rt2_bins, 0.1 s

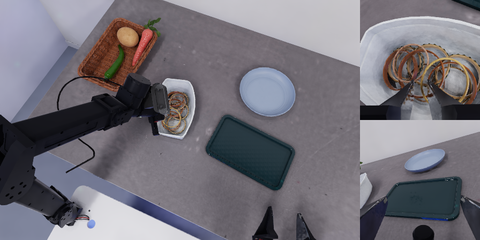R 232 -249 138, 95 27 -18, 20 -93 -32, 88. L 409 163 73, 52 -40 -75, -80 -54 -27, 15. Camera 133 -7 784, 33 15 -93, 39 -92 0

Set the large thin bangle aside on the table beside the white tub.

0 128 128 128 128 128 128 0 129 128 126 128 128 128 210
